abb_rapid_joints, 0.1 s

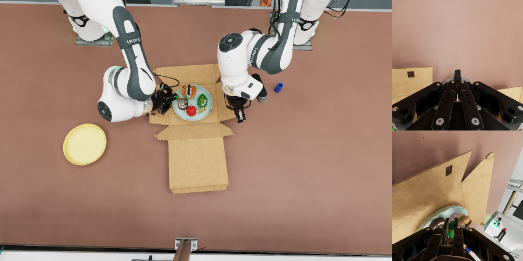R joints 61 43 -33 -106 73 103 97, 391 -78 57, -51 53 -67, -74 13 66, 16. L joints -82 31 46 -121 2 148 -144, 516 199 105, 32 24 -92, 93 11 35, 0. Camera 838 29 927, -32 -1 -95, -2 100 0
T_ROB_R: MoveAbsJ [60.9,42.6,-33.3,-106.0,72.5,103.3,97.2], vmax, fine, tool0;
T_ROB_R: g_MoveTo 16.1;
T_ROB_L: MoveAbsJ [-82.3,30.8,45.5,-120.6,2.2,148.0,-143.8], vmax, fine, tool0;
T_ROB_L: g_MoveTo 0.5;

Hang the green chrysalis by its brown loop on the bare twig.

T_ROB_R: MoveAbsJ [61.0,43.1,-33.0,-105.1,72.9,103.3,97.8], vmax, fine, tool0;
T_ROB_R: g_MoveTo 3.1;
T_ROB_L: g_MoveTo 0.9;
